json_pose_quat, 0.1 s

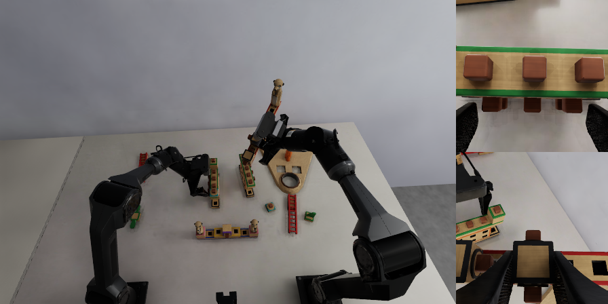R 391 -131 323, 56 54 -63, 82 -48 32, 31. L 390 59 68, 1 -51 -86, -100 -1 0, 92. Camera -96 -35 887, 62 0 -79, -3 -100 -3
{"right": {"position": [0.391, -0.131, 0.323], "rotation": [0.076, -0.746, -0.506, -0.426], "gripper": 0.031}, "left": {"position": [0.390, 0.059, 0.068], "rotation": [0.184, 0.686, -0.679, 0.188], "gripper": 0.092}}

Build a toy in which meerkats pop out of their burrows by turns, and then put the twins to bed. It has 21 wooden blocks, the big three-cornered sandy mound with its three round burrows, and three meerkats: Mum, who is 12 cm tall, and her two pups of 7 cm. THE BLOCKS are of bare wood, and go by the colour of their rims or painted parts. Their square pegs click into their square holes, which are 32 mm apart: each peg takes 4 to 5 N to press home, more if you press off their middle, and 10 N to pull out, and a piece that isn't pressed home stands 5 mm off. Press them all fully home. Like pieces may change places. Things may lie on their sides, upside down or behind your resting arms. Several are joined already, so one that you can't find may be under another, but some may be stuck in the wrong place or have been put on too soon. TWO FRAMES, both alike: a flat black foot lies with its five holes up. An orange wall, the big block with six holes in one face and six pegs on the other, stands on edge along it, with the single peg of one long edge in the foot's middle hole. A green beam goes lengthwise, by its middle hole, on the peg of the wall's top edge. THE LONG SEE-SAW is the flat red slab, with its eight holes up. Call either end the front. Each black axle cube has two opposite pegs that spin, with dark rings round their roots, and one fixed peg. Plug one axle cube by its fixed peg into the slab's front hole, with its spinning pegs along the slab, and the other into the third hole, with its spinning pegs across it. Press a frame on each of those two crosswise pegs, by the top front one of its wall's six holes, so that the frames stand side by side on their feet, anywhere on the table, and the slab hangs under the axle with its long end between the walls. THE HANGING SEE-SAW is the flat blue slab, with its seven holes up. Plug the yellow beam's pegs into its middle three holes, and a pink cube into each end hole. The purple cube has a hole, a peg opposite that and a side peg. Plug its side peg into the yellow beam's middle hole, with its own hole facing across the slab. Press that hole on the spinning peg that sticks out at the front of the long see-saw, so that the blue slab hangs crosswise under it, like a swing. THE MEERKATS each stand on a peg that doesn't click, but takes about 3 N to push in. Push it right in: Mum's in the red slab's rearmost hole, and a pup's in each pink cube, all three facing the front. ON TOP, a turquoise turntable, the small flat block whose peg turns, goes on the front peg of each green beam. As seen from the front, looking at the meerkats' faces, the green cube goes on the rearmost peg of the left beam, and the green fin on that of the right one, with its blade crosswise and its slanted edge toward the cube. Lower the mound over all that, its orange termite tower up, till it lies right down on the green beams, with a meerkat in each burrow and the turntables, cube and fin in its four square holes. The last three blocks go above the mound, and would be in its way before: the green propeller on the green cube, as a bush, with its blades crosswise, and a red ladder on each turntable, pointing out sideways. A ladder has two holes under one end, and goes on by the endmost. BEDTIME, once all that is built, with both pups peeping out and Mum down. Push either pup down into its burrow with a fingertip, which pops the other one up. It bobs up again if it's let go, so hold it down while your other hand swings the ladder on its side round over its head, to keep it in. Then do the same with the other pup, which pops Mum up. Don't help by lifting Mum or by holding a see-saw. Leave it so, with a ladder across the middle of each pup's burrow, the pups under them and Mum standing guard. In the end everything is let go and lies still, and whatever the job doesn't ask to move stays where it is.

{"right": {"rotation": [0.077, -0.746, -0.506, -0.426], "gripper": 0.000}, "left": {"position": [0.390, 0.058, 0.066], "rotation": [0.184, 0.685, -0.679, 0.188]}}
